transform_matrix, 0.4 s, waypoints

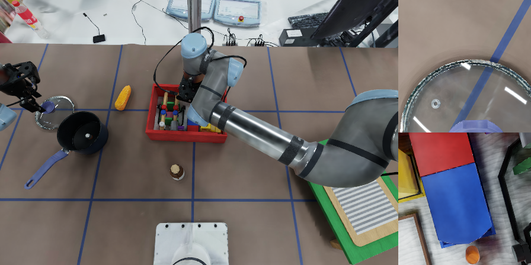R 620 -11 64, 0 0 -100, 31 95 0, 20. L 585 633 92, 0 0 -100, -87 -49 0, 76. Camera 188 -20 788, 36 -1 -93, 0 -100 1
right matrix: -0.951 0.310 -0.004 0.620 0.310 0.951 0.003 -0.011 0.004 0.002 -1.000 0.064; gripper: 0.020
left matrix: 0.488 -0.873 -0.004 0.585 -0.873 -0.488 0.001 0.633 -0.003 0.003 -1.000 0.092; gripper: 0.076

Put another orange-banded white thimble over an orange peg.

right matrix: -0.952 0.308 -0.004 0.620 0.307 0.952 0.004 -0.010 0.005 0.003 -1.000 0.049; gripper: 0.000
